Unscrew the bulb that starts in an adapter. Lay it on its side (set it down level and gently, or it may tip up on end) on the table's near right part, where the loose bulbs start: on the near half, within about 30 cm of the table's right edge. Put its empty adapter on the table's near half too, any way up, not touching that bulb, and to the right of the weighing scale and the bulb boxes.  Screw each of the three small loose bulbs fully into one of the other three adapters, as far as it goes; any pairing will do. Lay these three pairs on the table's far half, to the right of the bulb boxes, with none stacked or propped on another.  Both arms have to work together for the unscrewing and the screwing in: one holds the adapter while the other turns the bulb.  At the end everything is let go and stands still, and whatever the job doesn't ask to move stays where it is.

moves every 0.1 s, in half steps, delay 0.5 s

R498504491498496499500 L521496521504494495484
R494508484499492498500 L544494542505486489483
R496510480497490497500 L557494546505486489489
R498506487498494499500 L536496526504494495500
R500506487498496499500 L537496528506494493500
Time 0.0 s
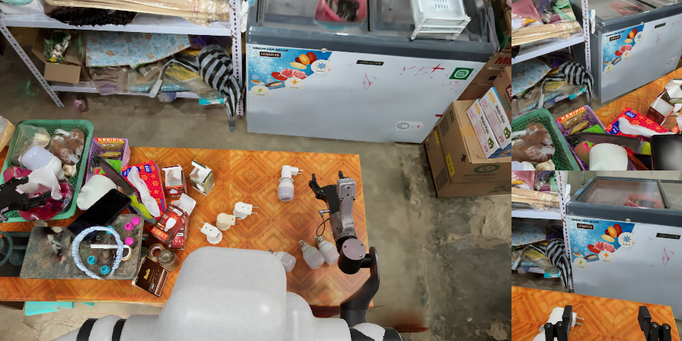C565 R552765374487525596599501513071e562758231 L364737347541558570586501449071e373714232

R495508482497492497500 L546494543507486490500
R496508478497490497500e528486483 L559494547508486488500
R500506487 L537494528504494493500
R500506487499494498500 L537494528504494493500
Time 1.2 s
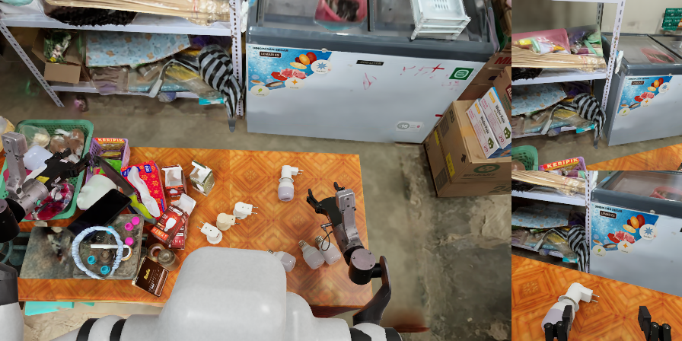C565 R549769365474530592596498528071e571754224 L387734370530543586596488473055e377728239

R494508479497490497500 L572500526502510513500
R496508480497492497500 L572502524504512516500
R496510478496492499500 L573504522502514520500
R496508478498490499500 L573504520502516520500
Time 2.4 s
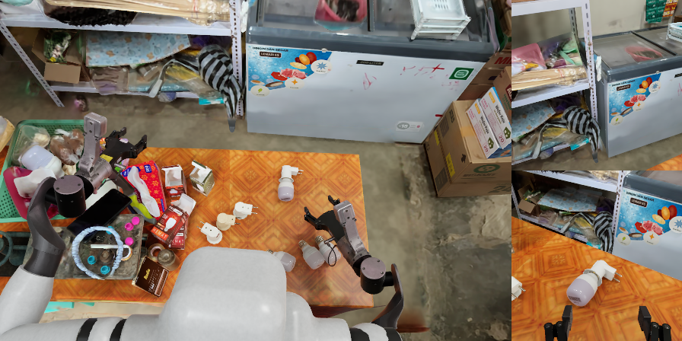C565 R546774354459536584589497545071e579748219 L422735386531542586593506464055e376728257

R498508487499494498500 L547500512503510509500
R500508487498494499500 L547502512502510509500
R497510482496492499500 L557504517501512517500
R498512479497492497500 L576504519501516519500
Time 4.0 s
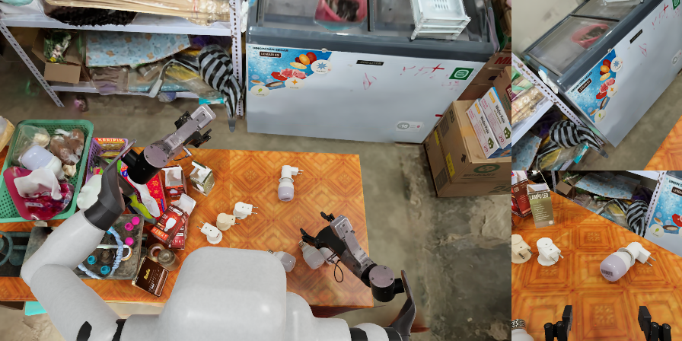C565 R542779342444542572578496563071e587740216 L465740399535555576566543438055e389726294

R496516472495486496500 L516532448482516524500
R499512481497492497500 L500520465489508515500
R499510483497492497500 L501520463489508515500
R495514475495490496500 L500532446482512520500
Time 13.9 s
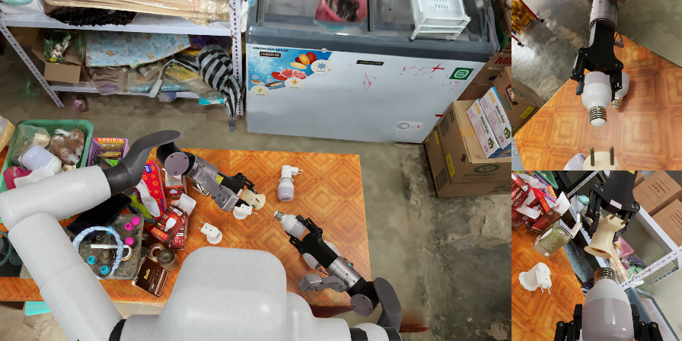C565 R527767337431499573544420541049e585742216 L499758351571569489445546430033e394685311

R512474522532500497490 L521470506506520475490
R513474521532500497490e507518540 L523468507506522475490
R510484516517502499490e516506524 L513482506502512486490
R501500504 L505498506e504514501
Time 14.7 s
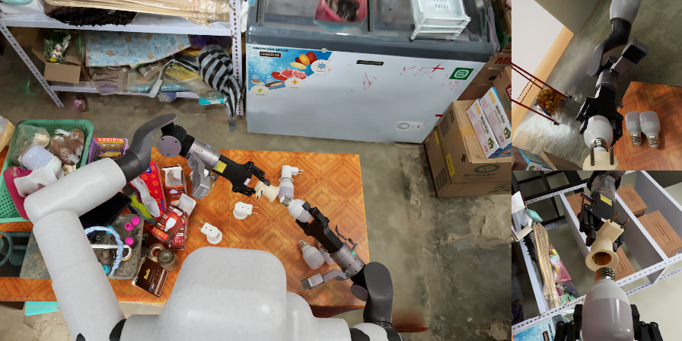C565 R531756344432470567541409501049e577752225 L507745352586541469449570451033e401695316

hold
hold
hold
R491496510499498502506
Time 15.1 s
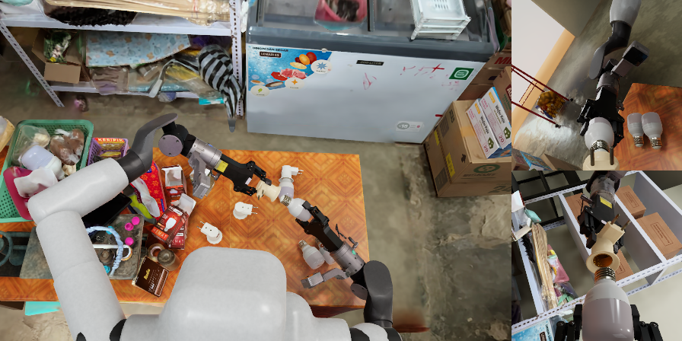C565 R531756345431470566540408500049e578752227 L508745352586540468449571451033e401697317

R480494519499496502500
R473488519499496502500
R473486515499496504500e517500520
R479488508e523496515
R482490505502496501500
R484488506
R484490506499496502500
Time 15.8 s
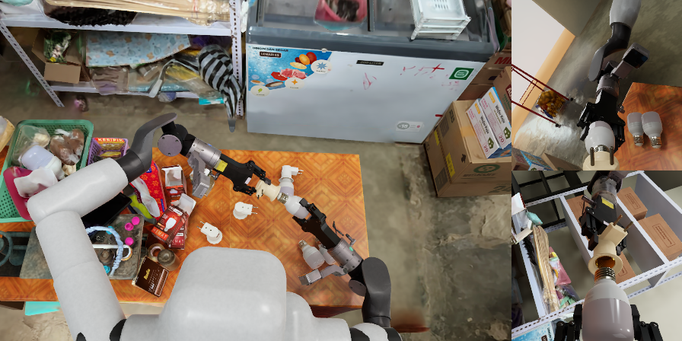C565 R528755347430470565540408501050e579753229 L508745353586540468449571451033e401697317

R486492504
R489494503494496505500
R489494503489494507500e520492508
R491494502479490508500e537484509
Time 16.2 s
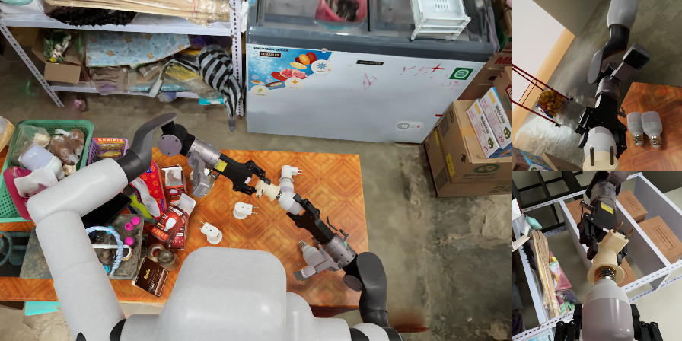C565 R524754349429469564542409502050e581753232 L508745353586540468449571451033e401697317

R492496500472486510500 L501502496
R493496496469484512500 L502502494
R493498496469482514500 L502502494
R495496496469484512500
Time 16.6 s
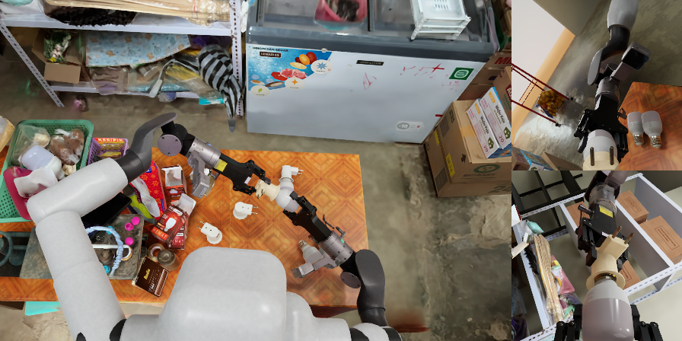C565 R522753350429469563543410505050e581753233 L507745353586540468449571451033e401697317

R495496496469484512500
R495498496469484512500
R497498497469484512500
R497496497467484513500
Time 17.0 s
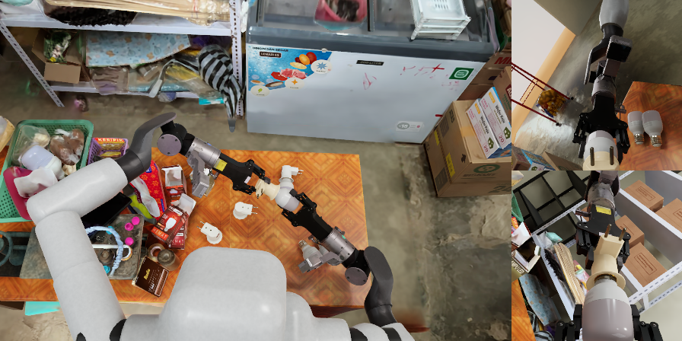C565 R521753350425476562550419530050e590749235 L507745353586540469449571451033e401697317

R496496499467484513500
R496496499469484512500
R498496499471484512500
R498496499469486514500
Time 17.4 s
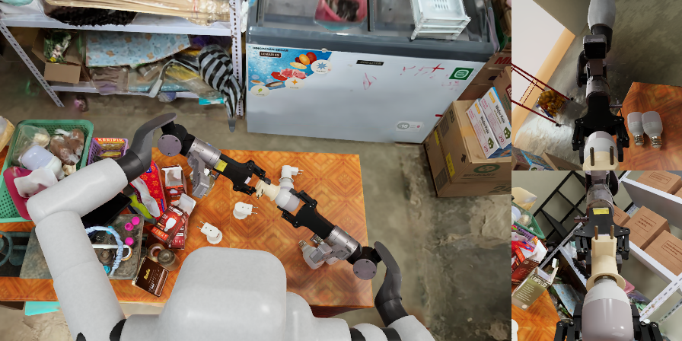C565 R521753350421483558553434554050e599743240 L508745353586540468449571451033e401697317

R498496499469486514500
R498496499469484512500
R498496499469484514500
R500494500469486514500
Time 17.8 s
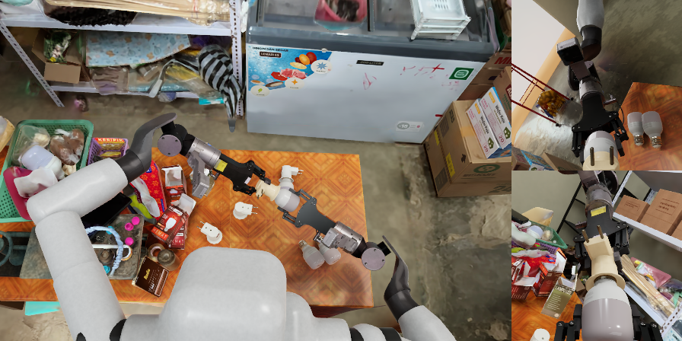C565 R521753349416489553551456574050e606737245 L508745353586540468449571451033e401697317

R500494500469486514500
R500496500469486514500
R500496500469486514500
R499496502469486514500
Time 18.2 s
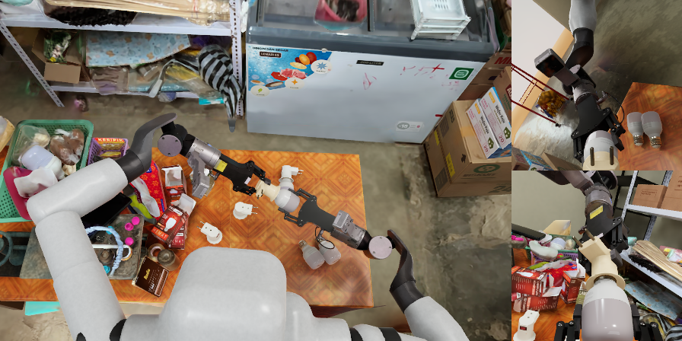C565 R521753349411493545545481587050e609734250 L508745353586540468449571451033e401697317

R501496502469486514500
R501496502469486514500
R499496502468486515500
R499498502466486515500
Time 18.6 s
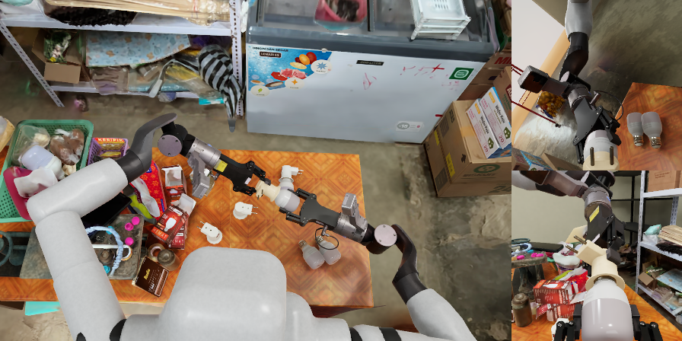C565 R521753348407494537536508593050e610733254 L508745352586540468449571451033e401697317

R500498500468486515506
R500496500483492509500
hold
hold
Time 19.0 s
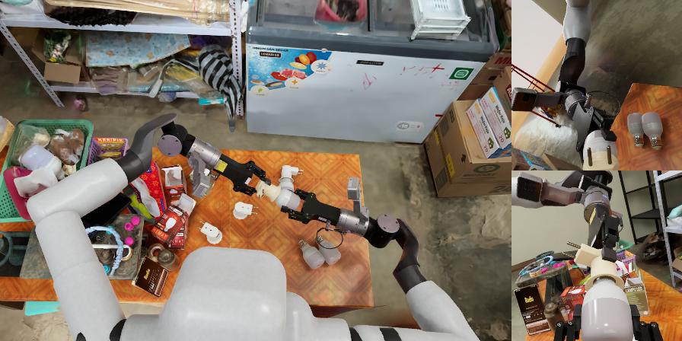C565 R521753348405493529526530592050e609734257 L508745352586540468449571451033e401697317

hold
hold
hold
R499498502500500500490 L499500502500500500522
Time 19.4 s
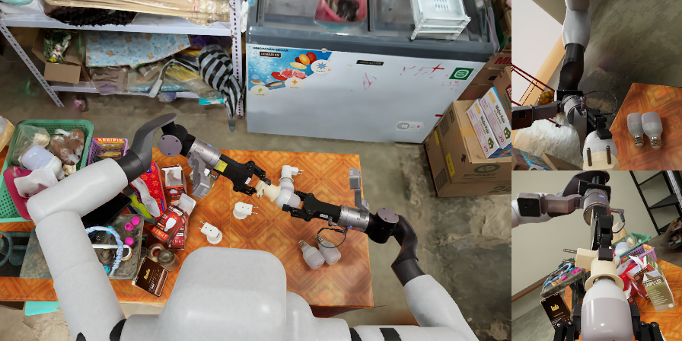C565 R521753348403490522515550585051e608735261 L508745352586540468449571451033e401697317

R498498499 L499500502500500500522
L500500500500500500519
L502500501500500500505
hold
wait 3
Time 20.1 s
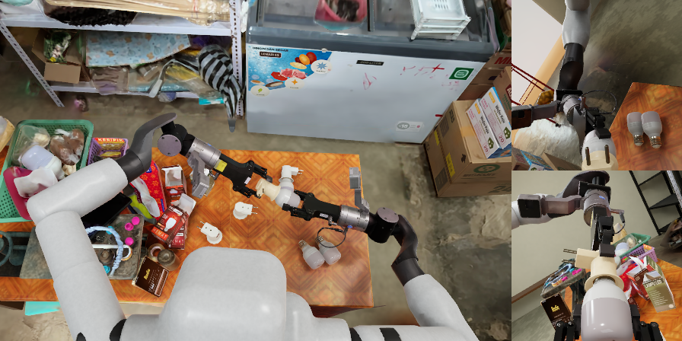C565 R521752348403490522514550585050e608735261 L507745353586540468449571451051e401697317

hold
R516506496 L493496502
R530512490 L486494504
R526522497499504496490 L481492507
R515526505500508492490 L481492509
R495534524505514485490 L481494507
R476538537506518479490 L481494507e490512493
R464536542507518477490 L481494507e488514492
